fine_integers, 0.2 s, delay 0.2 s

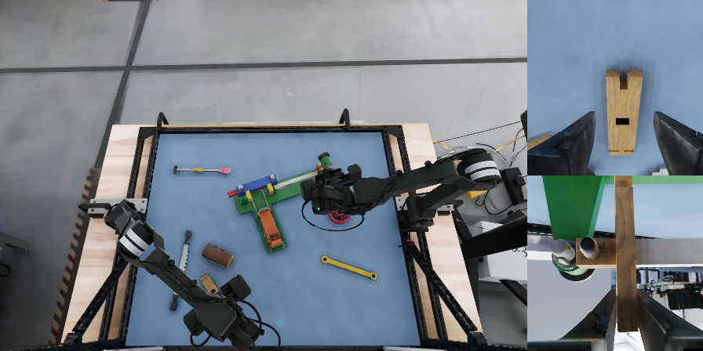R 130 -160 140, 81 29 -51, -34 94 0, 12. L -243 155 49, 21 16 -97, -60 80 0, 39. Camera -301 10 1031, 42 1 -91, 0 -100 -1
12955,-16047,13986,-3598,20852,2071,1201,-24318,15534,4872,-9200,27366,1183,3862

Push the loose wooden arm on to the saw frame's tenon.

12955,-16051,13983,-3589,20845,2078,0,-24073,15785,3724,-9170,27396,1174,4056
